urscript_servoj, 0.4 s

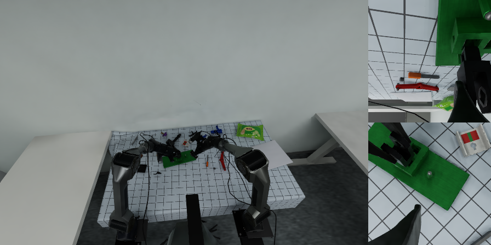R joints 25 112 -68 25 26 -40, 392 -77 138, 33 34 -88, 69 -72 -2, 100. L joints -15 122 -72 -64 41 -66, 392 54 95, 16 -64 -75, 98 19 5, 27. Camera -113 7 984, 66 -1 -75, -5 -100 -3
servoj([0.4417, 1.9536, -1.1926, 0.4338, 0.4615, -0.6978]) # right
rq_move(0) # right
servoj([-0.2662, 2.1209, -1.2519, -1.1228, 0.7241, -1.1497]) # left
rq_move(187) # left

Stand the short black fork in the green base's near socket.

servoj([-0.2687, 2.1202, -1.2444, -1.1361, 0.7004, -1.1472]) # left
rq_move(255) # left
